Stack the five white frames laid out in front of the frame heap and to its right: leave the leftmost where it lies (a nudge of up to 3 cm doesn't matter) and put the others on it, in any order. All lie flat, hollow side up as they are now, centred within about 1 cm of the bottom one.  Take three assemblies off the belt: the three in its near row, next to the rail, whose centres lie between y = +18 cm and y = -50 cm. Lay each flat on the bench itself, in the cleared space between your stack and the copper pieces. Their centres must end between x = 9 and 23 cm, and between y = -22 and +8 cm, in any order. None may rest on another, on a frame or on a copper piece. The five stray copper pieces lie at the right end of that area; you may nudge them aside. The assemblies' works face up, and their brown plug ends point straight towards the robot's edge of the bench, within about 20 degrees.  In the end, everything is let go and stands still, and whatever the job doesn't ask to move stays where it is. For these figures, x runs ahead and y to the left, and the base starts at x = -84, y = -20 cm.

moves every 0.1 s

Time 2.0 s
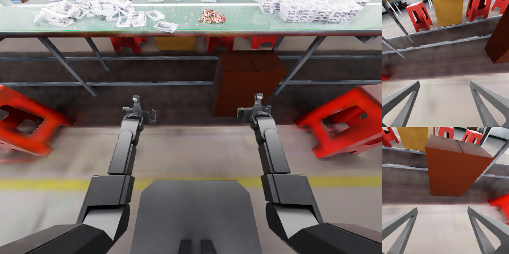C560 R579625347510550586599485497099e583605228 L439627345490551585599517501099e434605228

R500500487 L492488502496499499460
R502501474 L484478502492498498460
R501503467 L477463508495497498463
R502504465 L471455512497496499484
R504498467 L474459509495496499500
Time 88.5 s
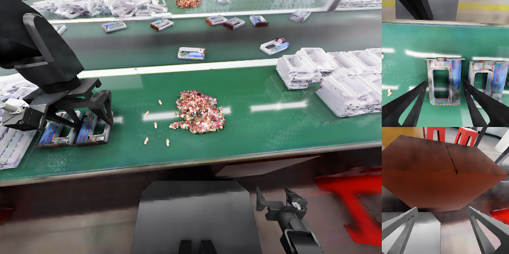C560 R577626262510551586599485498099e577564153 L441559291504597474401501485072e383481271

hold
hold
hold
L500490500
L500481501
L508475515502495501500
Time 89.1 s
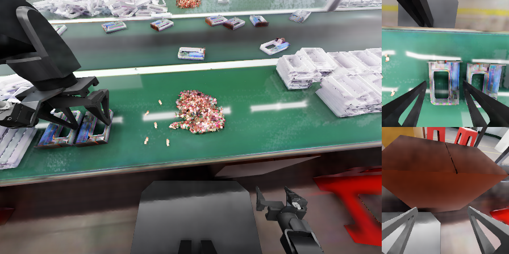C560 R577626262510551586599485498099e577564153 L441556290505595471401500483072e384480271

L516474528504490501500
L525481538504488500500
L526491539503486499500
L524499535501487499500e521501528
L526497535501487498500e523496524
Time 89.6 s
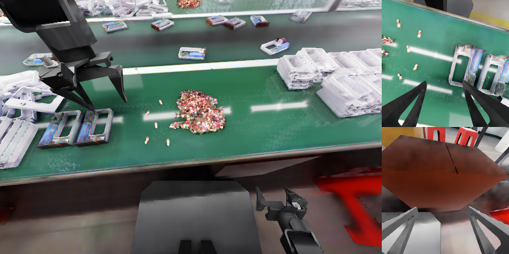C560 R577626262510551586599485498099e577564153 L451552303510596473407499463072e391480281

L521494541503486501500
L522494539502486499500
L523497537501486499500
L523497537501485500500e536474516
L520497538502486501500e541468513
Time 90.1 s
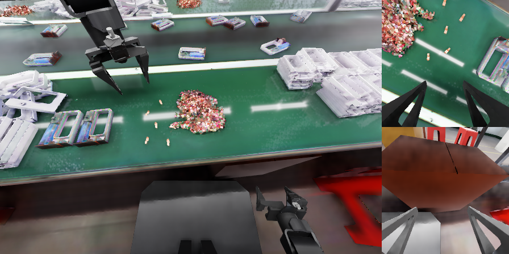C560 R577626262510551586599485498099e577564153 L462552316518595475417501444072e402477291

L515493538503486504500
L519493538503485501500
L517497538503486502500
L519494537502486502500
L519493538503486502500
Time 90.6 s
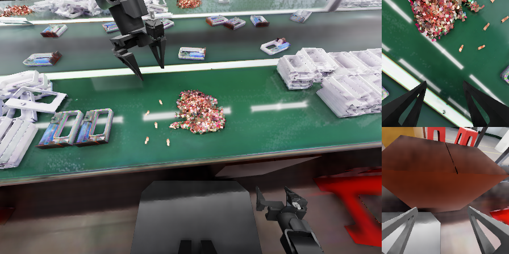C560 R577626262510551586599485498099e577564153 L473552332521595479435498424072e421469298

L519493538504487502500e530499512
L518493537503486501500e526504512
L521495538502486499500
L522500535501487501500
L521501534501487502500
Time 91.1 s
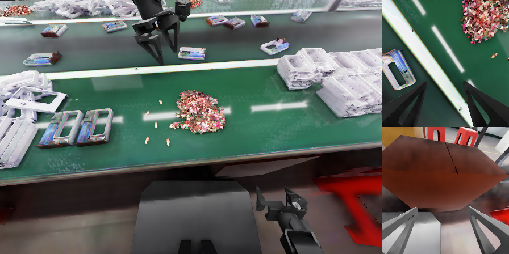C560 R577626262510551586599485498099e577564153 L483549348525596486454499411072e437469303

L519501536502486502500e530514514
L518501536502486502500e525518514
L519502535501487499500
L522498532502488500500
L517497529503490502500
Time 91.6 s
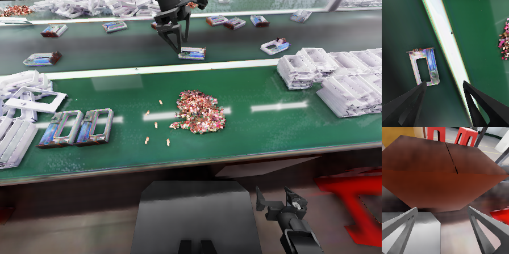C560 R577626262510551586599485498099e577564153 L493549363526596493476499403072e451475309

L511501523501491500500
L506502515501495500500
L506503511501497501500
L509503509501496500500e500514505
L510506509501496500500e499516506
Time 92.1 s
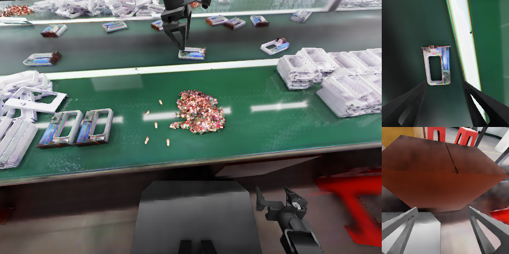C560 R577626262510551586599485498099e577564153 L495551369524597496485500401072e455481311

L512505505499497496500
L508501507500497498500
L507498509501497499500
L510501507501497499500e497514504
L510504505e494517505
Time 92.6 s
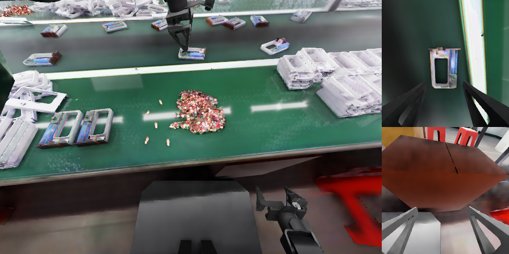C560 R577626262510551586599485498099e577564153 L496553373522598499490501400072e456486313

L512502500498499495500
L503498503
L502494503
L501495502
L501496502
L501496502
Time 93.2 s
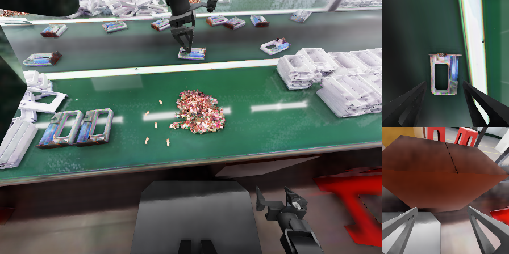C560 R577626262510551586599485498099e577564153 L498554373525597497492499400072e455489314

L501496501
L501497500
L502498500
hold
Le496501500
Le495501500
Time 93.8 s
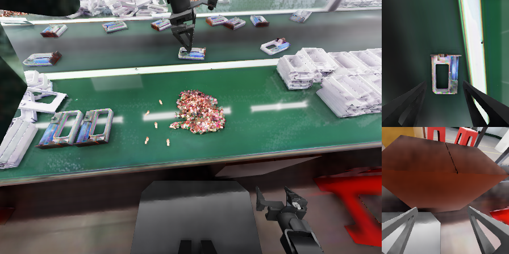C560 R577626262510551586599485498099e577564153 L499553373526597498491500400072e454489314

hold
L499504499
L498504499
L498503499
L499502499
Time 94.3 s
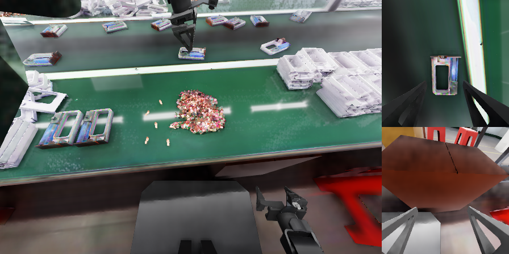C560 R577626262510551586599485498099e577564153 L499553373526596497491500400072e454489314

hold
hold
hold
hold
L500505500500500500514
L501509500500500500514
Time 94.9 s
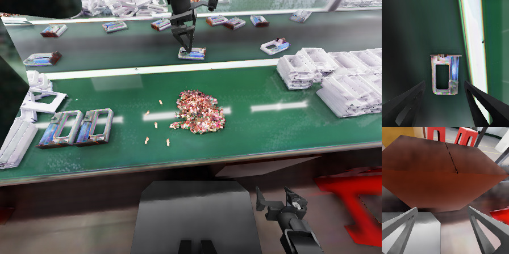C560 R577626262510551586599485498099e577564153 L499554373525597498491500400080e454490314

L502511499500500499509
L503510499e493512503
L503507498e492512503
L504507498498500497500
L501507499
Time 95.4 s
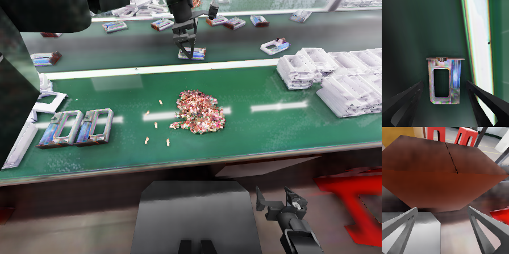C560 R577626262510551586599485498099e577564153 L500559372526597497491500400085e452494315

L502505500
L501502501
hold
L502499501
L502499501
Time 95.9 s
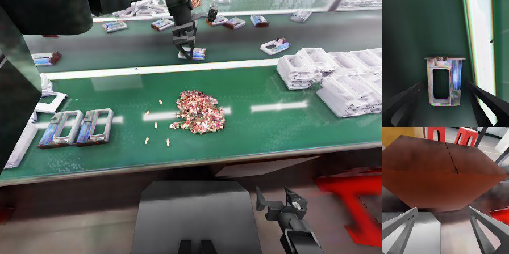C560 R577626262510551586599485498099e577564153 L500560372525597497491500400085e452495316

L502499501
hold
hold
hold
hold
hold
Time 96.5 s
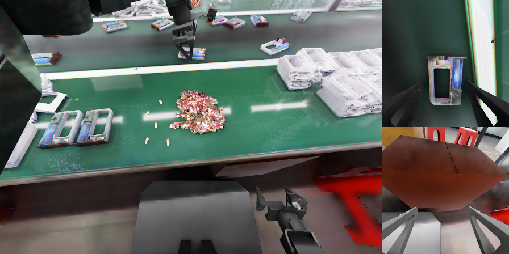C560 R577626262510551586599485498099e577564153 L499560373526597498491500400085e452495316

L500500500500501500462
L500500500500501500462
L500500500501500500474
L500501499500500500484
L501500497500501501485
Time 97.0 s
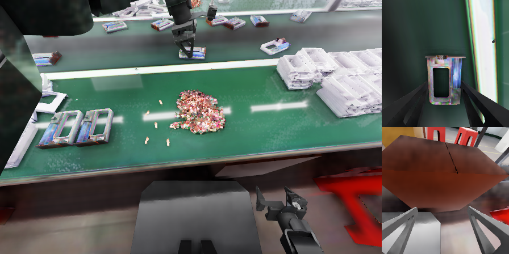C560 R577626262510551586599485498099e577564153 L500560373527596498491500400063e452495316

L502500498500501500484
hold
hold
L499489501
L499478500501501499490
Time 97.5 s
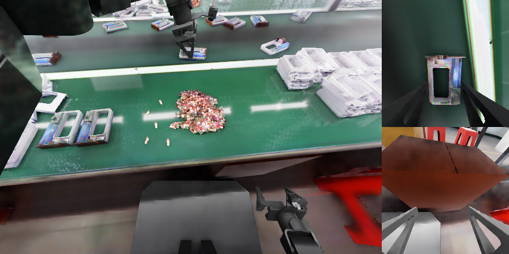C560 R577626262510551586599485498099e577564153 L500559372527596497491499400063e450494315

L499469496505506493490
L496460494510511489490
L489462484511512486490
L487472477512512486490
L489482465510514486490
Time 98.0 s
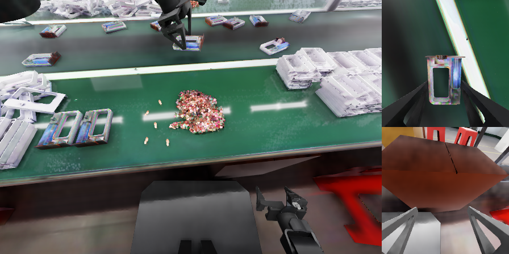C560 R577626262510551586599485498099e577564153 L495547367541591507475519405063e430490310

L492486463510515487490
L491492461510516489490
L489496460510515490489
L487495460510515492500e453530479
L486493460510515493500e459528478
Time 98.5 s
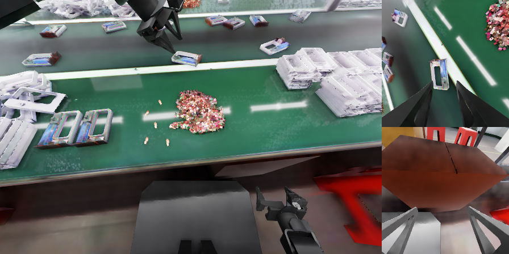C560 R577626262510551586599485498099e577564153 L488544351556582513457542420045e406499302

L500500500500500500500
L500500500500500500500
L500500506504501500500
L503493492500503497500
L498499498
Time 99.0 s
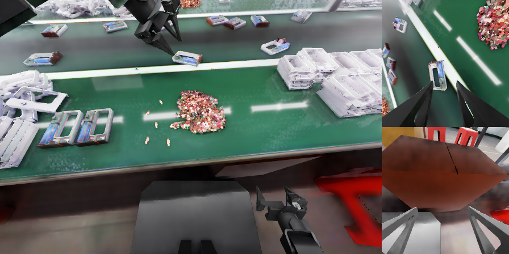C560 R577626262510551586599485498099e577564153 L489544349557581513454544423045e404502300

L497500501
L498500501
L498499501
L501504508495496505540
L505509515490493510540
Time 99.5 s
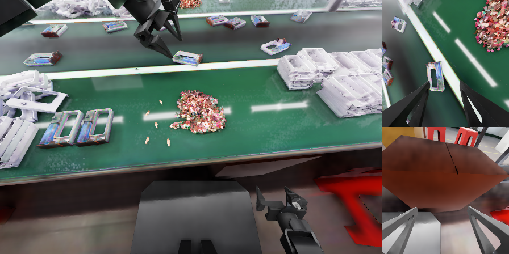C560 R577626262510551586599485498099e577564153 L488545350555583509456538418068e406501301

L507512526490491516527
L516505524490493514508
L508502519496495510500
L502504519496494509500
L503504515494495509500
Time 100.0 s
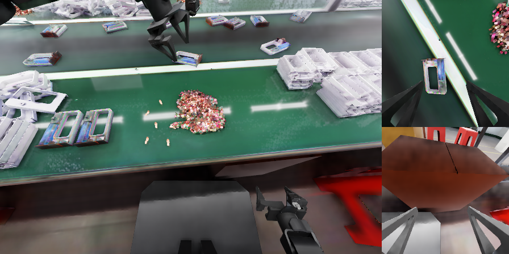C560 R577626262510551586599485498099e577564153 L492549355541591499459518411085e422492308

L505503520495494510500
L508498512498497505500
L502500512500497505500
L501500509498498504500e523490502
L503501510498498505500e529489503
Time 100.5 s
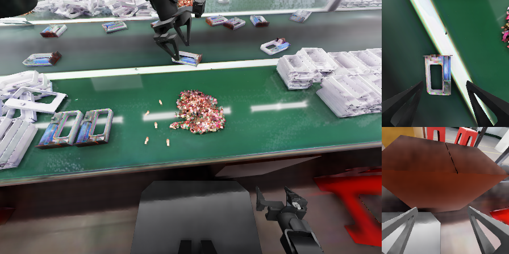C560 R577626262510551586599485498099e577564153 L492553361531595493464505407085e435488311

L506499509499498506500
L506499508498498504500
L502500510499498505500
L503499508500498503500
L502498505
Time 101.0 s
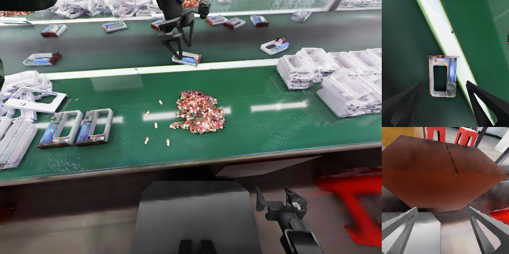C560 R577626262510551586599485498099e577564153 L494554363527596490466500406085e445487313

L502497502
L502497502
L503497501
L503498501
L503497501
L502497501
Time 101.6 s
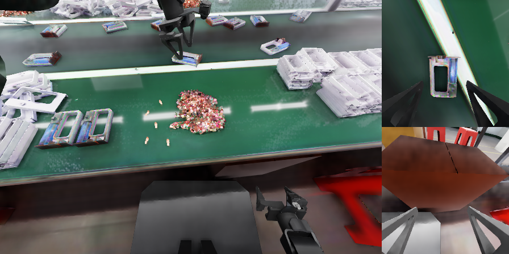C560 R577626262510551586599485498099e577564153 L494554363527596490466500406085e446487313

L500497501
hold
hold
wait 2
L500505500499500500500
L501509500
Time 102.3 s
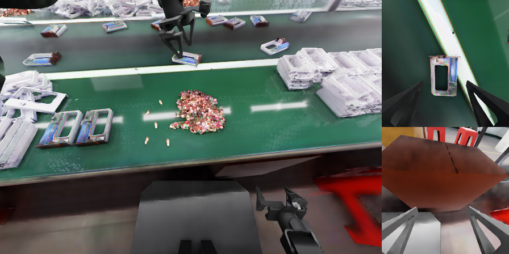C560 R577626262510551586599485498099e577564153 L494553363526596490466500406085e446486313

L502512500498500500500
L503512499
L503515499497500500500
L503516498496500500500
L503515498496500499500
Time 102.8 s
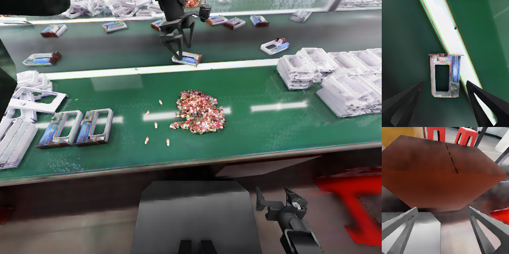C560 R577626262510551586599485498099e577564153 L494556364524596489466498406085e449489314

L503512498
L502511498
L502507498
L503506498
L503506497
L503506497
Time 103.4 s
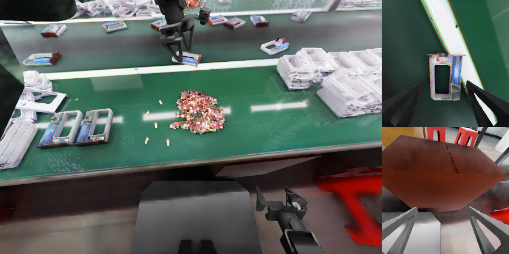C560 R577626262510551586599485498099e577564153 L494558364524596488466496406085e450490314

L503505497
L502503498
L502501499
hold
hold
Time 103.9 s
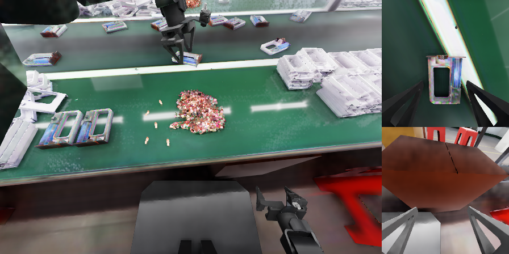C560 R577626262510551586599485498099e577564153 L494559364525596487466496406085e450491315

hold
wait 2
L499500500500500500461
L499500500500500500461
L499500500500500500474
L499500500500500500484
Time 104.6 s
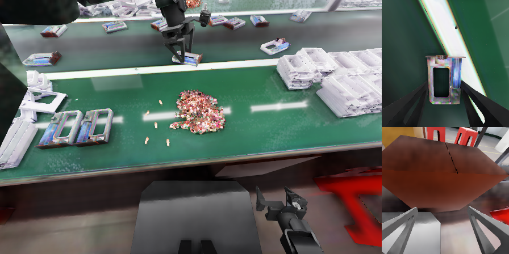C560 R577626262510551586599485498099e577564153 L495559364525596487466496406063e450491315

L499500501500500500484
L499500501500500500484
hold
hold
L500490500
L500479500501501499490
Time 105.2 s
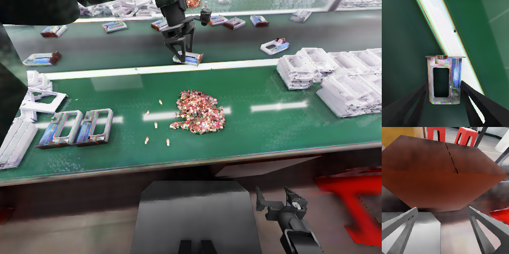C560 R577626262510551586599485498099e577564153 L496558363527595485465495406063e447491314

L494469495506506496490
L490460490511510492490
L490462474510514485490
L482476469512514488490
L486485461510516488490
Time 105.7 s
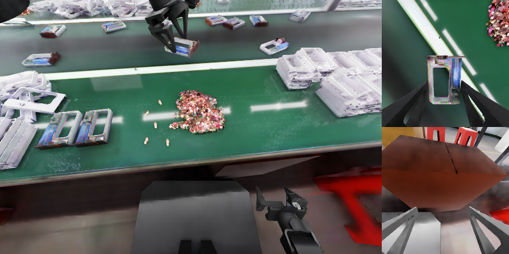C560 R577626262510551586599485498099e577564153 L490546358535594496452515414063e427490310

L486496456508517490490
L492497468505512493490
L489493471506511495490e469506484
L486492470509512497490e468506482
L483491468507511497490
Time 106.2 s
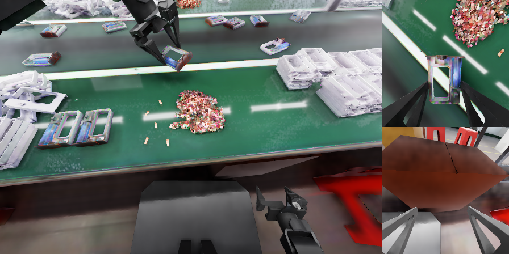C560 R577626262510551586599485498099e577564153 L484545341545590499436531430063e407501302

L483494469506511498490
L483500466505513501490
L483498466506513501490e476504482
L483497467505512502490e478491481
L479498463504513506490
